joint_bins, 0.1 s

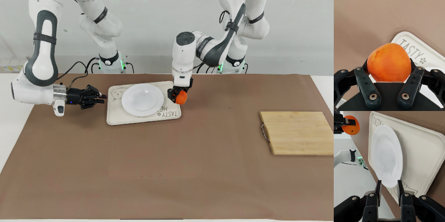R joints -19 13 5 -118 41 88 -54, 454 -336 123, -34 77 -53, 22 -48 -85, 28. L joints -28 6 -19 -122 3 129 -86, 415 31 90, 0 -1 -100, 65 -76 1, 71. Camera 1077 -33 882, -59 0 -81, -1 100 1

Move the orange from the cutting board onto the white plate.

128 128 128 128 128 128 128 82 128 128 128 128 128 128 128 91
